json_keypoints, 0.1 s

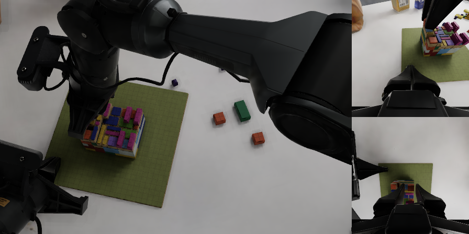R 330 50 67, 5 18 -98, 88 -47 -4, 27. L 271 132 13, 62 -40 -68, -54 -84 0, 0. Camera 8 -3 688, 39 -9 -92, -27 -96 -2
{"right": {"points": [323.5, 28.3, 184.8, 309.0, 60.9, 67.9, 350.4, 38.7, 66.0]}, "left": {"points": [196.7, 179.8, 94.7, 265.7, 124.0, 13.3, 276.4, 140.8, 13.3]}}

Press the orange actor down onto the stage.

{"right": {"points": [323.7, 27.1, 191.8, 309.6, 59.2, 74.5, 352.1, 36.3, 73.1]}, "left": {"points": [196.1, 181.1, 93.1, 262.9, 126.6, 9.1, 273.6, 143.5, 9.0]}}
